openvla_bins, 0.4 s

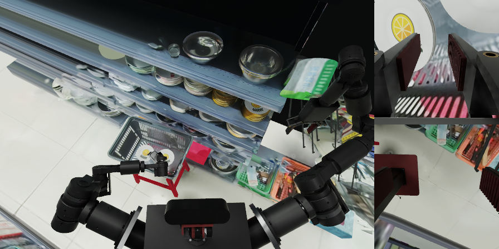R 488 34 908, 1 52 86, 100 -4 1, 86. L -245 241 1442, -30 16 94, 64 76 8, 30. Camera 962, -3 -50 -86

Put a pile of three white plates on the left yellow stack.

128 128 128 128 128 128 255 122 132 145 128 129 128 90
